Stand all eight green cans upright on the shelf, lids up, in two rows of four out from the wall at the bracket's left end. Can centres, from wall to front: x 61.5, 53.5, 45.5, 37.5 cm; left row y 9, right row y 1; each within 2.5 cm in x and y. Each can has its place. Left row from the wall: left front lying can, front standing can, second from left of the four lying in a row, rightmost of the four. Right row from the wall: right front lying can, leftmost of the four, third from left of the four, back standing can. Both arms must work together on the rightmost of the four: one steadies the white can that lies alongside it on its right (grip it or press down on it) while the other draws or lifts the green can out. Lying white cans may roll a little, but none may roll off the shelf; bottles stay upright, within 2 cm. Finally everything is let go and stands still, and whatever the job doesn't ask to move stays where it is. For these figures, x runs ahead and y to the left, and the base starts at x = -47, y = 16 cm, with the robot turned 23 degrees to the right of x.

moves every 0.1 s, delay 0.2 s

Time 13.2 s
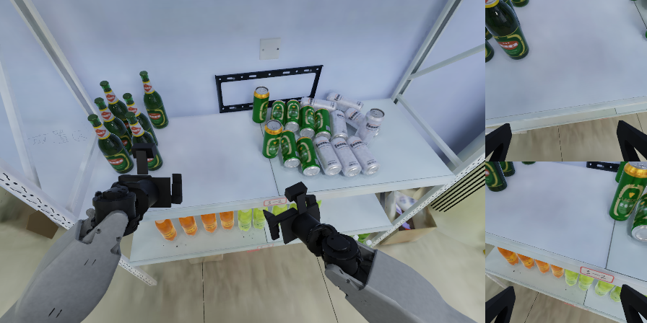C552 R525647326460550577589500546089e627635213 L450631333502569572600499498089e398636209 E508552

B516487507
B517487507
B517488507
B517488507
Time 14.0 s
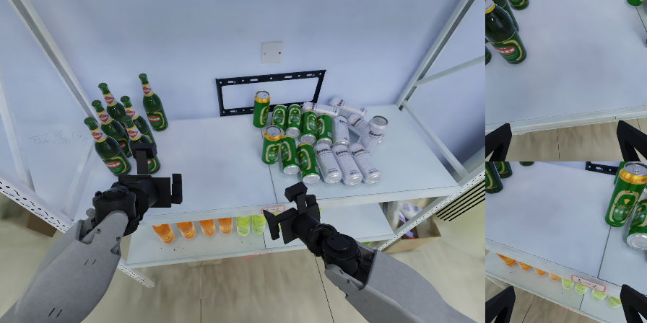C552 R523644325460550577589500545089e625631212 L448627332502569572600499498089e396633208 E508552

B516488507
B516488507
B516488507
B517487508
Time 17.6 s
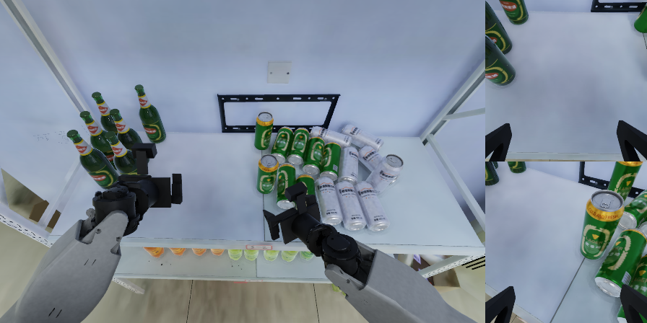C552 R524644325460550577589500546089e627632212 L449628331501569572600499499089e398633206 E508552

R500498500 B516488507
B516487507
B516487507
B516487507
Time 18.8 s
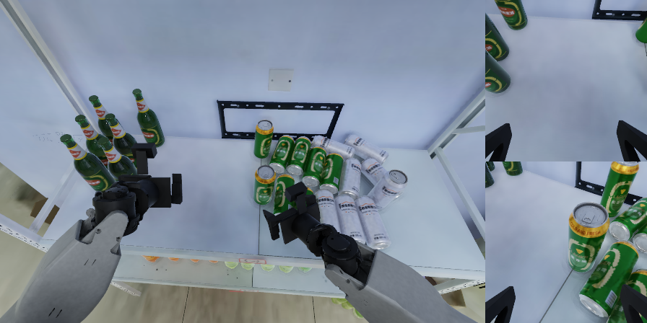C552 R524644324460550577589500546089e627631212 L449627331501569572600499499089e398633206 E508552

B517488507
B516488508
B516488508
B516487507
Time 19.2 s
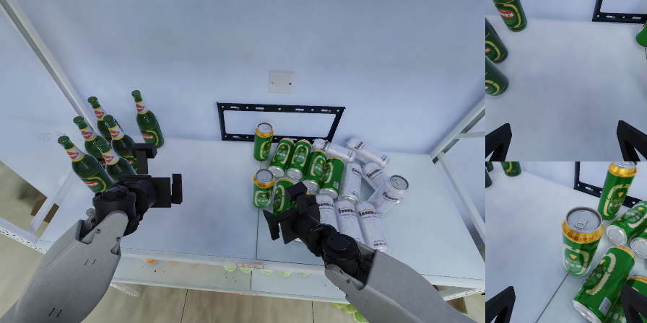C552 R520641328460550577589500546089e623629215 L445625334501569572600499499089e394630209 E508552

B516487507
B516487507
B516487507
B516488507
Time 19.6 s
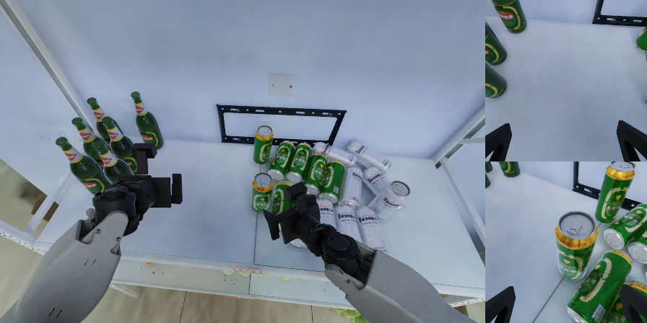C552 R524647328460550577589500546089e627635215 L450631335502569572600499499089e398636211 E508552

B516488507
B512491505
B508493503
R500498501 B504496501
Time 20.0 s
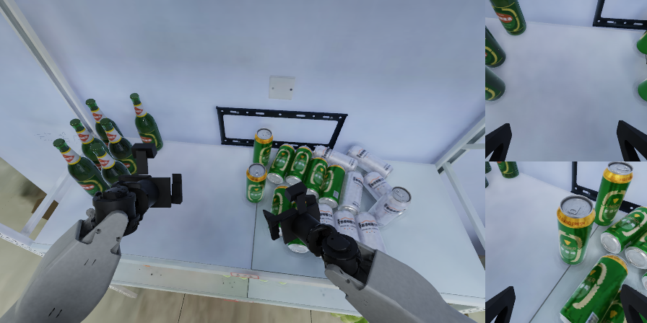C552 R520644330460550577589500546089e623632217 L446628337501569572600499499089e394634212 E508552

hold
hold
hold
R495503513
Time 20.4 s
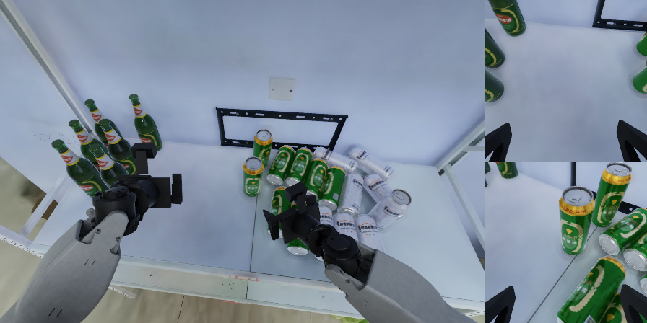C552 R526648325460550577589500546089e628636212 L451632332501569572600499499089e399637207 E508552

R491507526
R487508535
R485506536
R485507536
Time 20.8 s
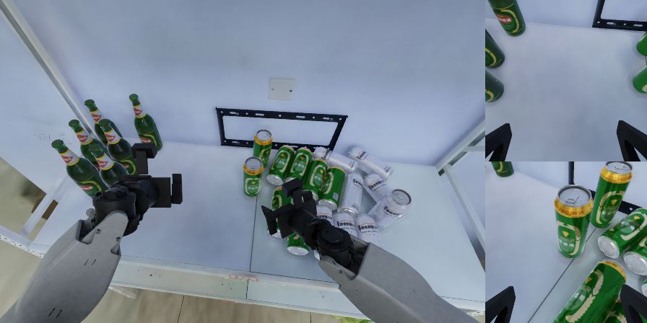C552 R524651331461550577589500545089e625637216 L451632332501569572600499499089e399637207 E508552

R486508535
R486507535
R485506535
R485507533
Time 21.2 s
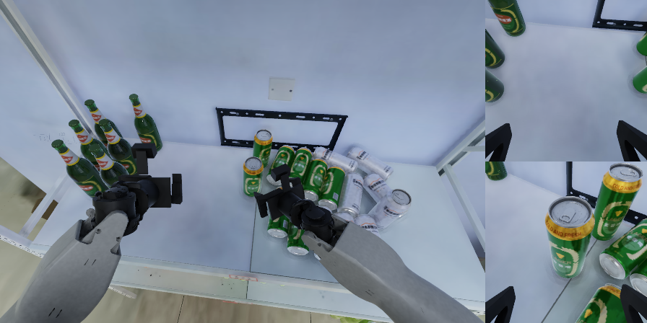C552 R520656344461550577589500546089e618639226 L451632332501569572600499499089e399637207 E508552

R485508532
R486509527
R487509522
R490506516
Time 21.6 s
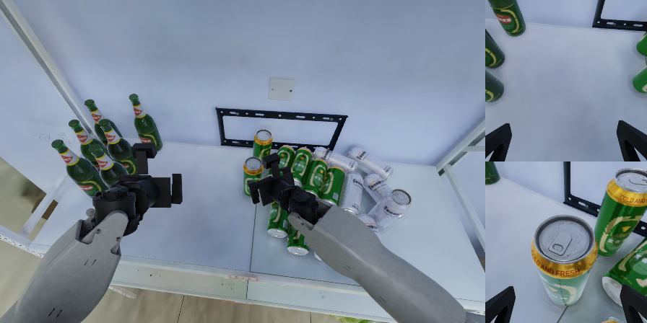C552 R515660357461550577589500545089e610640235 L451632332501569572600499499089e399637207 E508552

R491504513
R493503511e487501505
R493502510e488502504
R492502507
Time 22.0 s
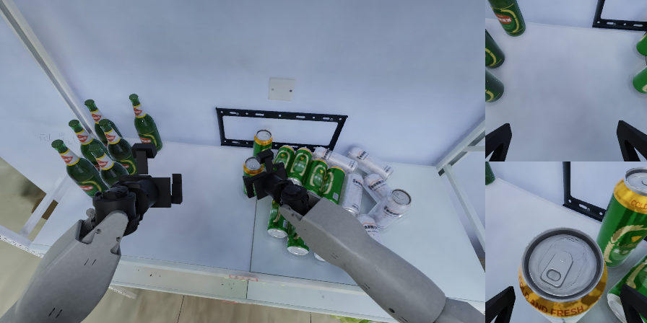C552 R512664363461550577589500545089e606641239 L451632332501569572600499499089e399637207 E508552

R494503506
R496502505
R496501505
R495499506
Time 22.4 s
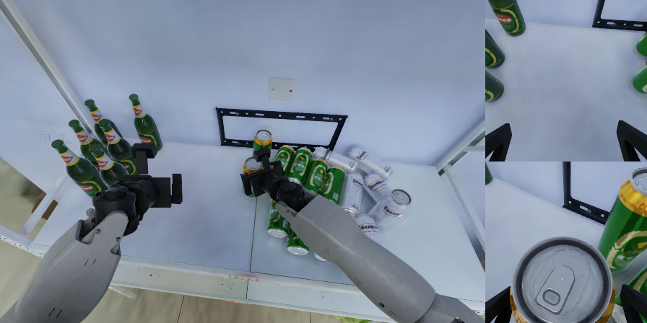C552 R511666366461550577589500545089e602641241 L451632332501569572600499499089e399637207 E508552

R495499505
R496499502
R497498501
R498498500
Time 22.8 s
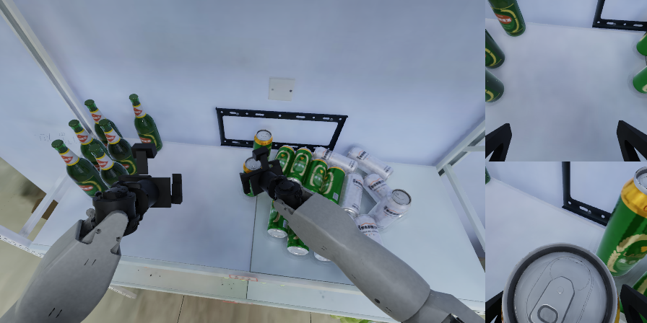C552 R510667368461550577589500545089e601641242 L451632332501569572600499499089e399637207 E508552

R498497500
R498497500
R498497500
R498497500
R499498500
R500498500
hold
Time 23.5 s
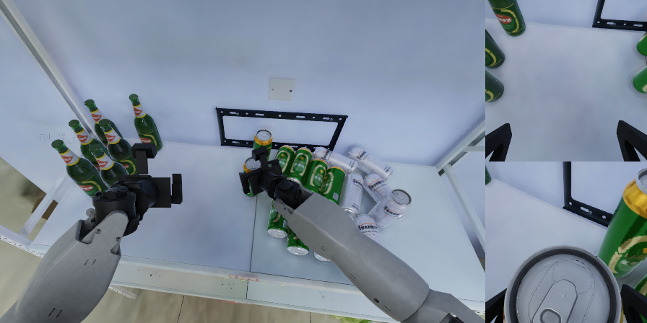C552 R509667368461550577589500545089e601641243 L451632332501569572600499499089e399637207 E508552

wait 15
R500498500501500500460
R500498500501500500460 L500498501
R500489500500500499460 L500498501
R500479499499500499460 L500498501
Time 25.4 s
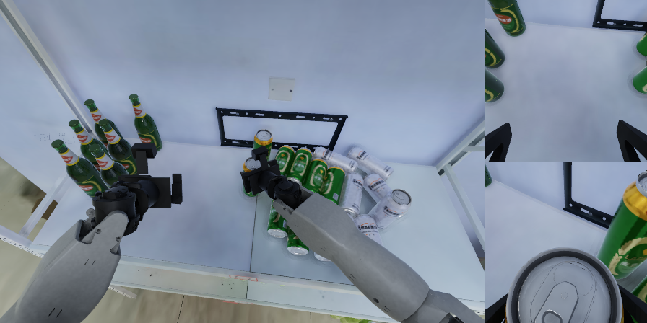C552 R509666368460549578589500545071e601641243 L451632332501569572600499499089e399637207 E508552

R500469500500500500460 L500498500
R500462503502500501460 L500498500
R502458506504501501490 L500498500
R502462507504501501490 L500498500
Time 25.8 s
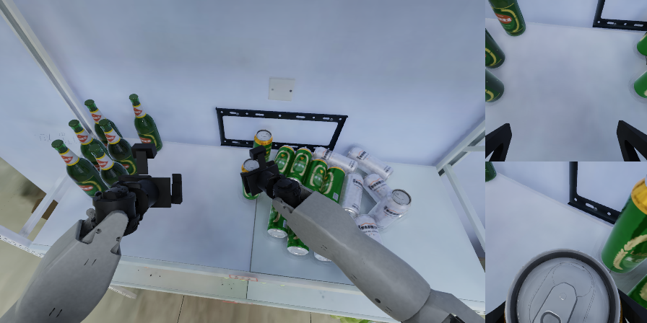C552 R508664365460553574588501547066e601641243 L451632332501569572600499499089e399637207 E508552

R502472507503501502490 L500498500
R501478505 L500498500
R502478505 L500498500
R501476505503500501490 L500498500
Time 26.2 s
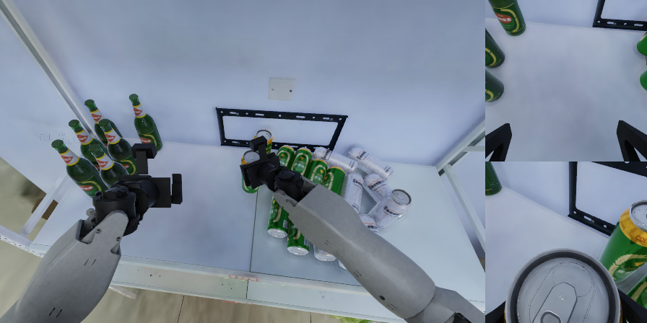C552 R508656366460552575588501547066e601641244 L451632332501569572600499499089e399637207 E508552

R501475505503500501490 L500498500
R502476506503501501490 L500498500
R502477506503501501490e507491509 L500498500
R502478506503501501490e508490510 L500498500
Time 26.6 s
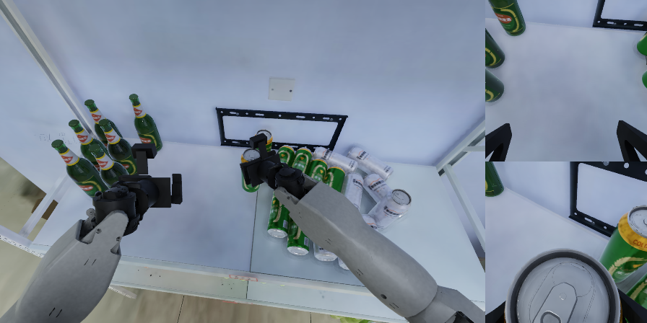C552 R508653366459553575588501547066e601640245 L451632332501569572600499499089e399637207 E508552

R502478506504500501490 L500498500
R504480507504501501490 L500498500
R504485506504501501490 L500498500
R503487505503501501490 L500498500
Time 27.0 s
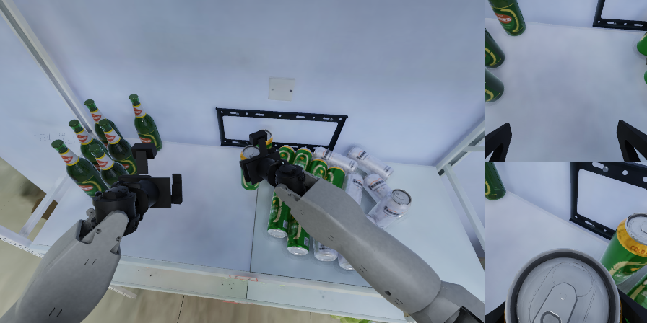C552 R507650366459553575588501547066e603639247 L451632332501569572600499499089e399637207 E508552

R503487505503501501490 L500498500
R503487505503501501490 L500498500
R502488504 L500498500
R502491503 L500498500
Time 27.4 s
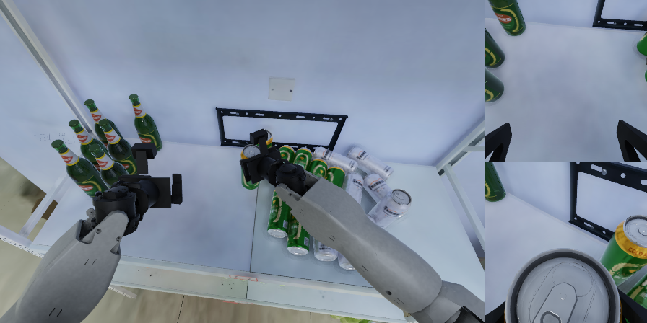C552 R507649366459552575588501547066e603638247 L451632332501569572600499499089e399637207 E508552

R501495502 L500498500
R500497501 L500498500
L500498500
L500498500
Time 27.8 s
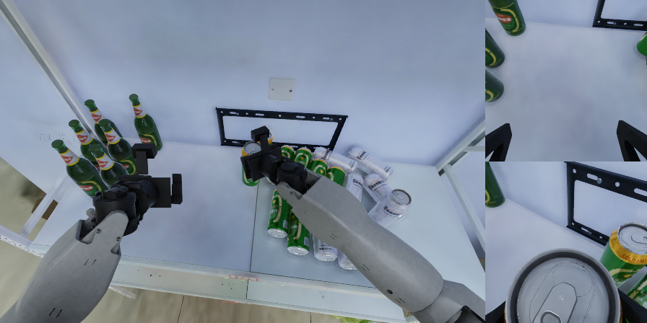C552 R508647367459550576589501547066e604638247 L451632332501569572600499499089e398637207 E508552

L500498500
L500498500
L500498500
L500498500
L500498500
L500498500
L500498500
L500498500
L500498500
L500497500
L500498500
L500498500
L500498500
L500498500
R513496492500502500490 L506501505499507495492
R524493483500504500490 L511505510498513490492
R533494477499505499490 L509506513497515490495e451461517
R534499475498504499490 L507507514497515491500e446453522
R532500474498504499490e529494475 L515509514496518488500e447451527
R532498474499504500490e530492476 L518511516496520487500e453452532
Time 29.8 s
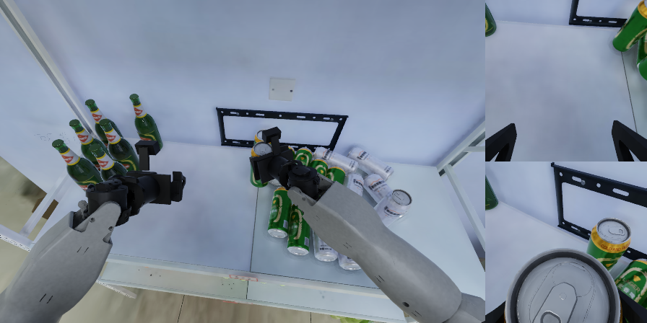C552 R517643362464549579591500542066e609639241 L455634335521570569598487484081e391631210 E508552

R533496476500504500490 L522515517495518489500e465460537
R534497477500505499490 L527516518495515491500e477470541
R533499475499505499490 L527513517497509495500
R531500474498504500490 L527510516499504498500
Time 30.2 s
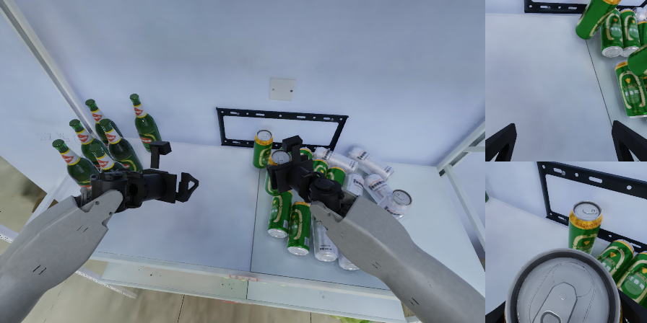C552 R529641354469549581593500536066e618637232 L465641338546570555588470464081e379619219 E508552

R531500474498504500490e528486473 L532512510498501499500e510506528
R533501475499504499490e529484473 L534512507498499500500e510505528
R534501476499504499490 L531510508498499502500
R535502476499505499490 L529506512499499502500
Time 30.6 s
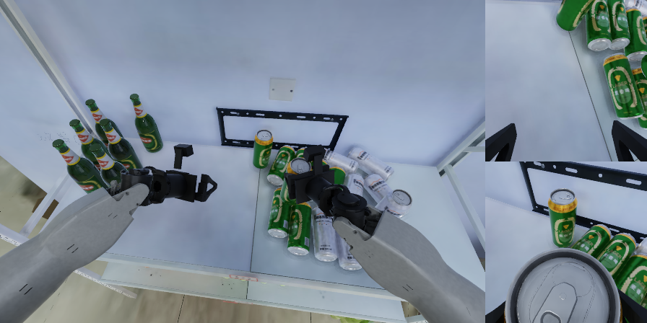C552 R540640345474550583595501530066e627634222 L477650340551571548585465460081e381620230 E508552

R533504474499504499490 L534510509498499500500e520512525
R532505473499504500490 L537514504497500500500e517507526
R533505474498504499490 L532513507497499501500
R534505475498504499490 L528508514499498502500
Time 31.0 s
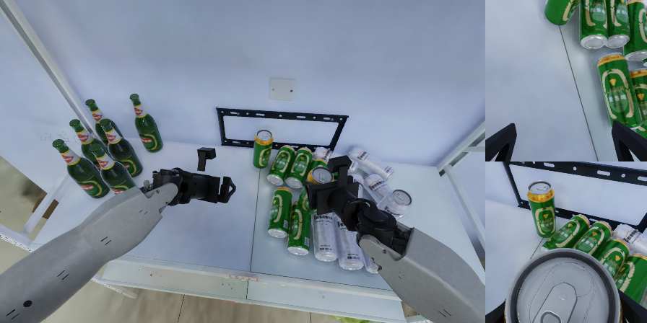C552 R553639337479549585597501524066e636629211 L490657341549575545586466462081e388625239 E508552

R533504475499504499490 L536509508497499501500e525511526
R533504474499504499490 L539514501495500502500e523507527
R533505473498504499490 L536511504494499503500
R533505473498504499490e519472468 L531506513496497503500
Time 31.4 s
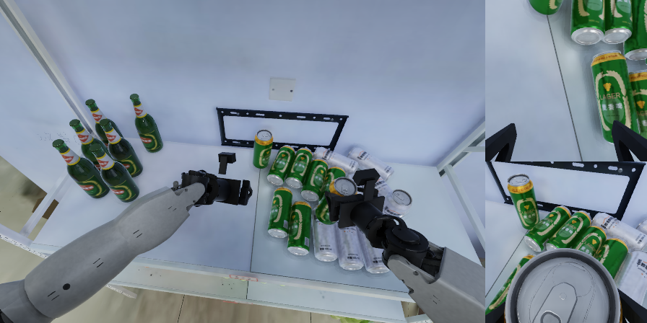C552 R565639329484549586598501517066e645621200 L501664342546579541588467465081e397630247 E508552

R534505474498505498490e518470469 L539506507493498502500e532506531
R531506474498504499490 L540511499491499503500e529501533
R519508479497502499490 L525504502494499503500
R516506484498501498490 L517497513497498503500
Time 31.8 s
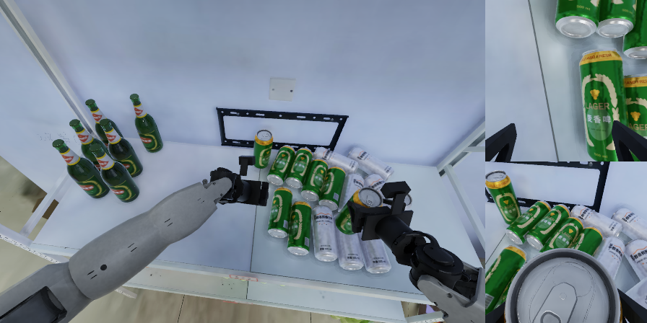C552 R578639321490548587599501510066e652611190 L514671342540585534590469471081e407634256 E508552

R514501488499501499490 L518499508496498502500e513491526
R514501488499501499490 L520504502495499502500e505481535
R513503489e507483490 L518501502496499502500
R508503491499501499490e503490491 L509495511498498503500
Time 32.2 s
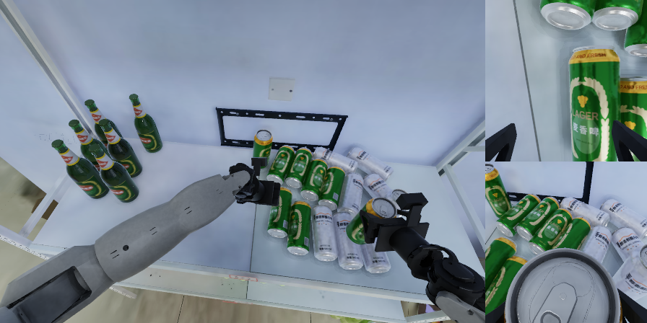C552 R584640316493549587600501508066e657603185 L521675342535590527592471475081e414633265 E508552

R504503493 L504492515500498502500
R501502494 L503493513500498502500
R503500496 L505497506e499478524
R504500497 L506501501498499502500
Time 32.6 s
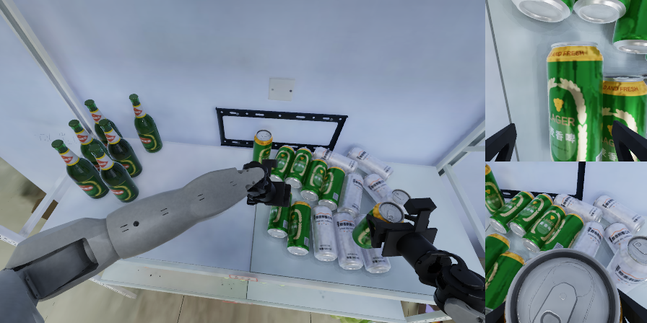C552 R587641313495550587600500506066e658599183 L527675343533591523593472477081e414625277 E508552

R503501496 L505495508499499501500
R503501496 L505493509
R501501497 L504496503e501488512
R500500498e499500497 L503498500e500489509
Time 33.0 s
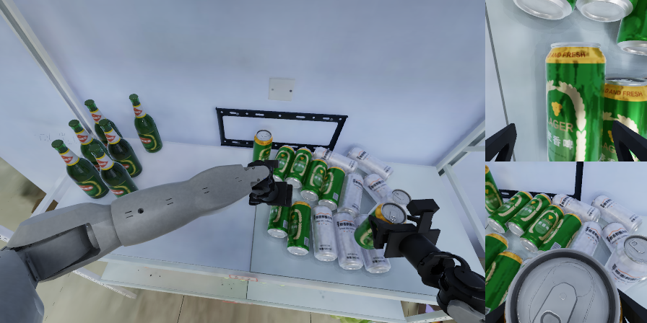C552 R588641313495550587600500506066e659598183 L528676344531593521594474479081e414620283 E508552

L500497502
R500501498 L499493506
R499501498 L499495504
hold
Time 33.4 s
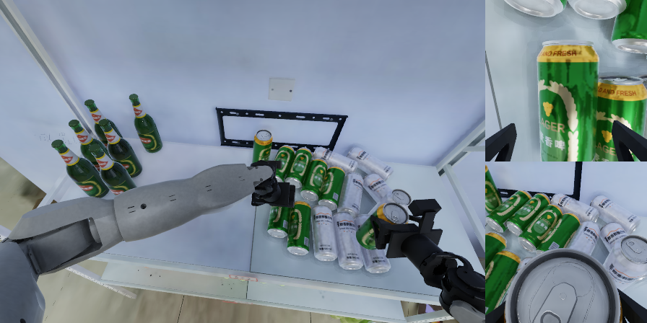C552 R589640313495550587600499506066e659597182 L530677343531593520594473478081e415618286 E508552

hold
hold
R500498500
R500497500
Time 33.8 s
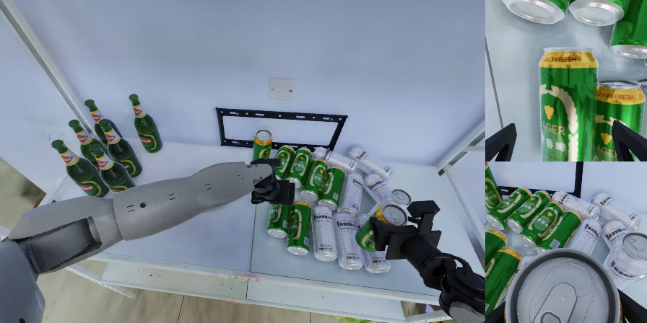C552 R589641312495550586600499507066e659597182 L530676344531593521594473479081e415618286 E508552

R500498500
R500498500
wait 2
L503510502499500501500
L506521504
L505517503
L509512499e507494508
L508513500e506492510
L505508503
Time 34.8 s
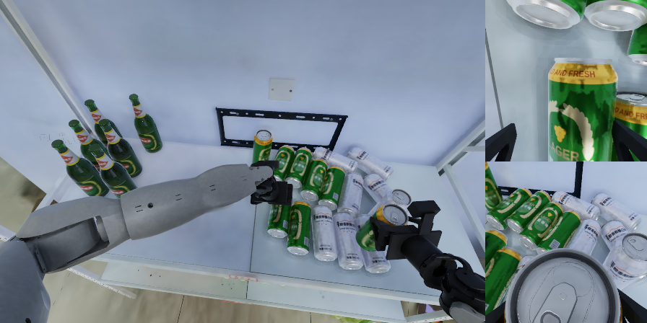C552 R589641312495550586600499507066e659597182 L530682346529593521595475480081e417619287 E508552

L501502508
L502503504
L502507503e504493507
L502508503e505492508
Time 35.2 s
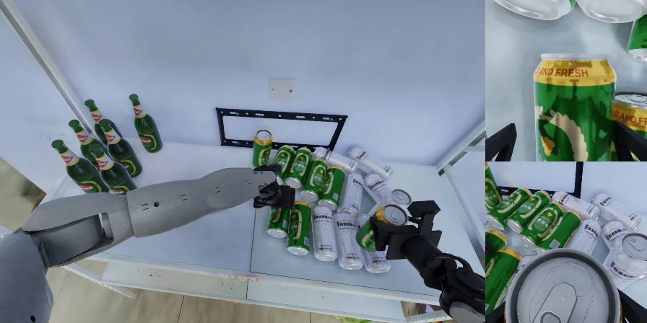C552 R589641312495550586600499507066e659597182 L532686345531593520594473479081e419617289 E508552

L501506504
L502503505
L502504503
L502505503
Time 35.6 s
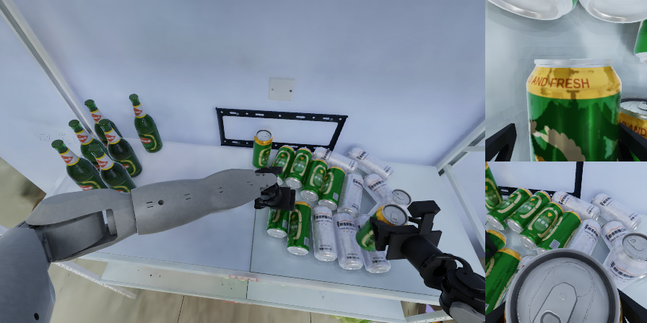C552 R589641312495550586600499507066e659597182 L533689346531593520594474479081e420616290 E508552

L503506501e505495505
L502505500e504494506
hold
L501498501
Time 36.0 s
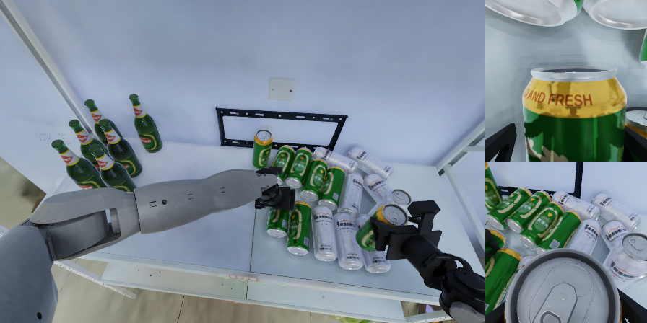C552 R589641312495550586600499507066e659597182 L533692347530593521594474479081e421616291 E508552

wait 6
L501498500
hold
hold
hold
hold
hold
L501498500
hold
hold
hold
hold
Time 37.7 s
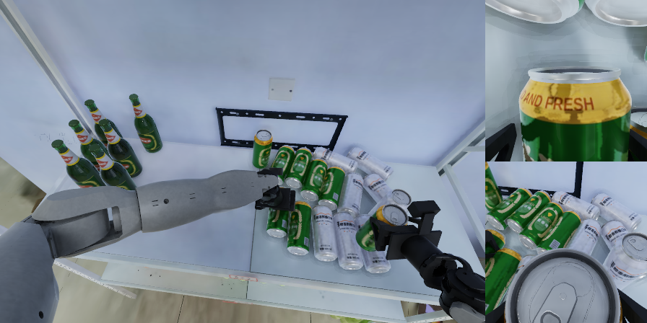C552 R589641312495550586600499507066e659597182 L533693347530593520594475479081e422615292 E508552

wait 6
L500498500500500500460
L500498500500500500460
L495492503500500501460
L495483505500500501460
L493476506500500500460
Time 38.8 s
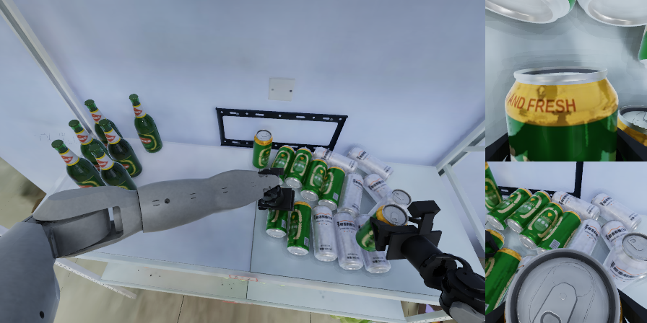C552 R589641312495550586600499507066e659597182 L534692347530593520594474479067e422615292 E508552

L494471507501500499460
L498469508
Re497503497 L498473508e492483508
Re497503497 L501481505e495485508
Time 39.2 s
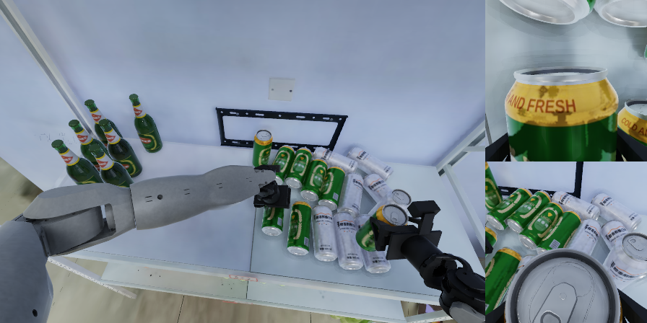C552 R589641312495550586600499507066e659597182 L530688348528594519595476480067e419613293 E508552

L502482505
L502482506
L501482505
L501482505
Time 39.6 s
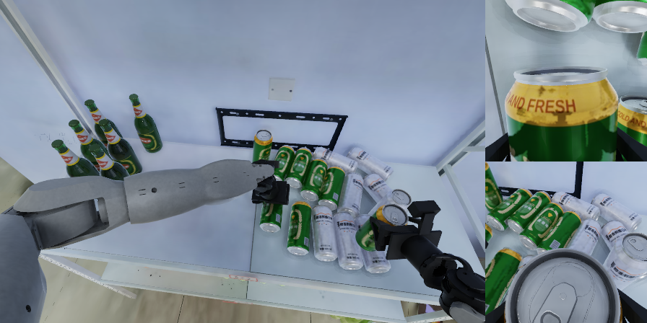C552 R589641312495550586600499507066e659598181 L529684348527594519595477479067e417610294 E508552

L500482506
L500481506
L502484505
L503487504e498489506
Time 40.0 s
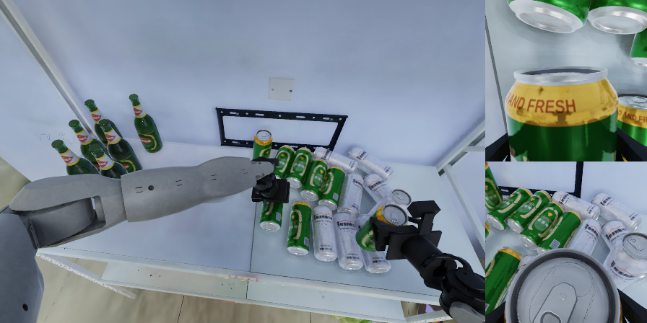C552 R589641312495550586600499507066e659598181 L528681348528594519595476480067e416609295 E508552

L503490504e499490505
L503489505
L504488506
L504489505
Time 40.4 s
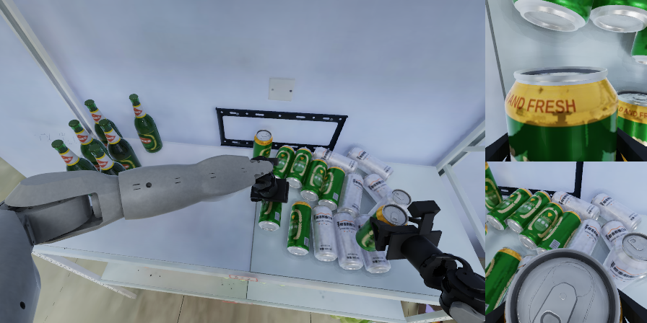C552 R589641312495550586600499507066e659598181 L527681348527594519595477479067e415607296 E508552

L503492503
L501495502
L501497501
L501497501
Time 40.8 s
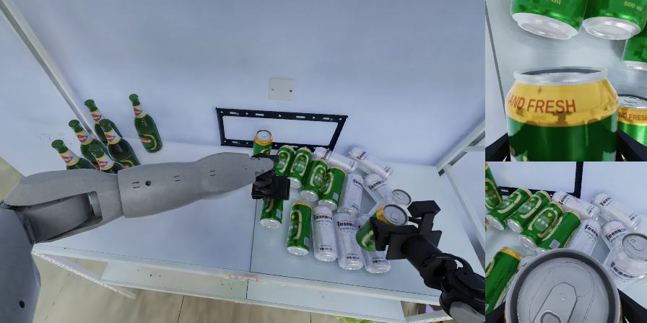C552 R589641312495550586600499507066e659598181 L529678349529594520595475479067e415606296 E508552

L500497501
L488493509508499499490
L477489518517499498490
L466489522520498499490
L460493522519497500490
L464494519519498499490
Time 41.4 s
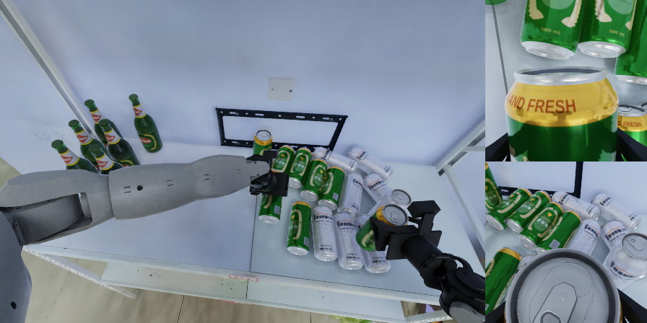C552 R589641312495550586600499507066e659598181 L526674354532588534594475476067e410605294 E508552

L468492519519498498490
L469491520519498498490
L469491521520498499490
L469492522520498499490
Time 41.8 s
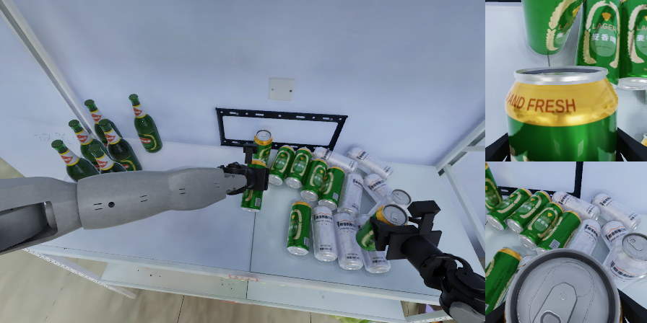C552 R589641312495550586600499507066e659598181 L512670363532575558594480472067e399602288 E508552

L470492523519498498490
L469492525519497498490
L468492526520497499490
L469493526520497499490
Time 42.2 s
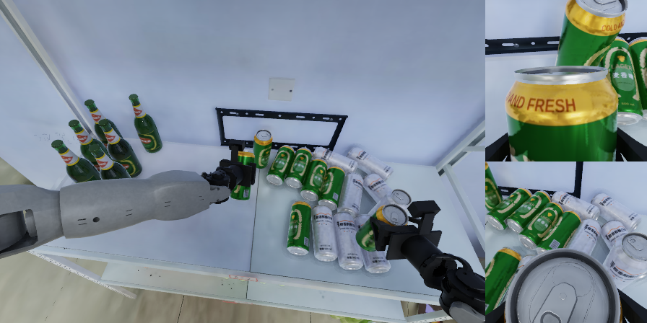C552 R589641312495550586600499507066e659598181 L503666372534555576594485469067e393601283 E508552

L471494526520498498490e496508488
L471494526520498498490e499511488
L470496525520497498490
L470499524519497499490
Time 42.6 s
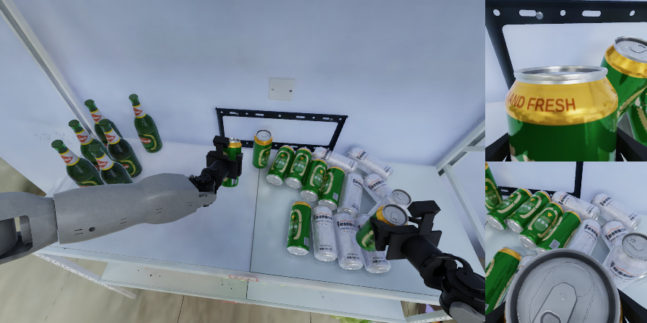C552 R589641312495550586600499507066e659598181 L492662384533530589594491468067e391602280 E508552

L470497525520497498490
L475494525521498498490
L476494525521498498490
L476497524519498498490
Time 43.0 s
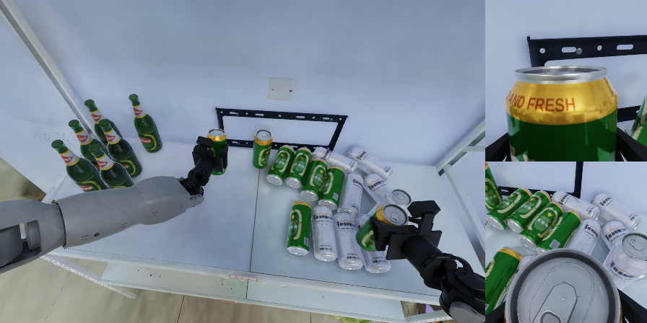C552 R589641312495550586600499507066e659598181 L479661394530504595595498470067e393606278 E508552

L476499522516499498490e521523496
L485501513510499499490e515520493
L487508507506499499490
L489515505503500499490
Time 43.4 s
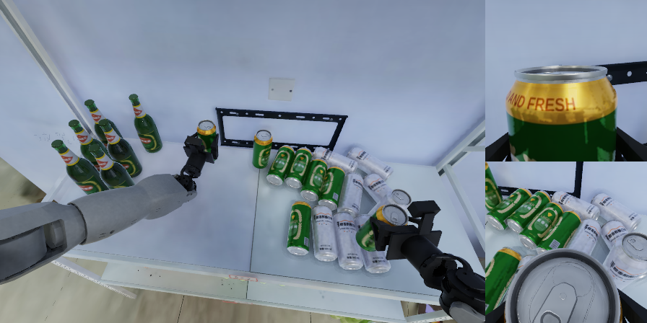C552 R589641312495550586600499507066e659598181 L470658404529480594596503471067e399612279 E508552

L488511507503500499490
L489505507503499499490e512514493
L492502506e511515491
L493509502
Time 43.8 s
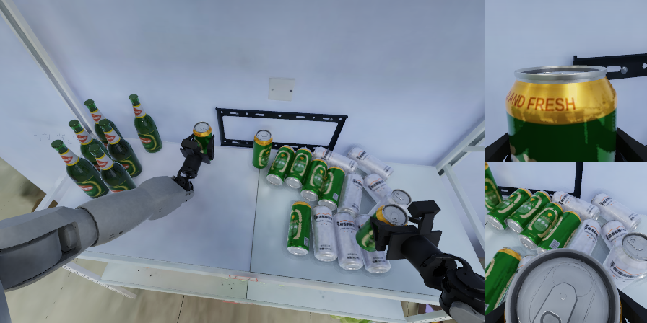C552 R589641312495550586600499507066e659598181 L467663407530476593595504471067e403617278 E508552

L497515497
L498511497
L497504500e508510493
L497500502e509511492
